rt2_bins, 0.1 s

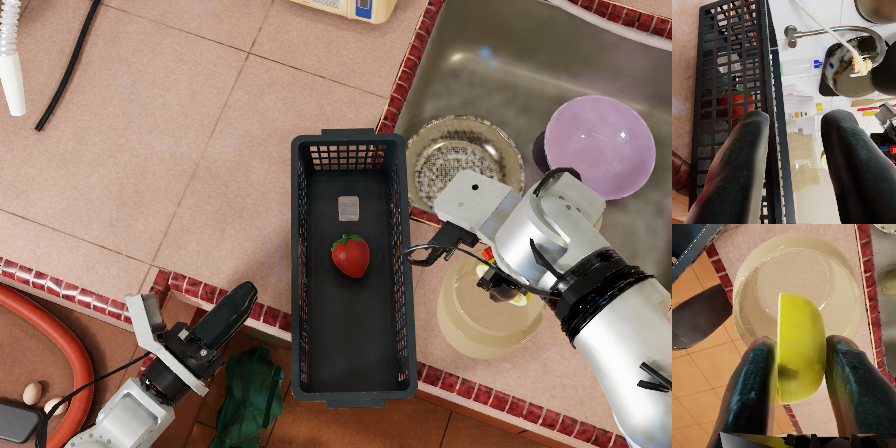R 282 -158 163, 0 1 -100, 78 -62 -1, 22. L 275 101 94, 76 -65 1, -11 -11 99, 28. Camera 76 5 922, 32 1 -95, 2 -100 0

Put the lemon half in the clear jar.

0 128 128 128 128 128 128 214 128 127 126 123 132 128 158
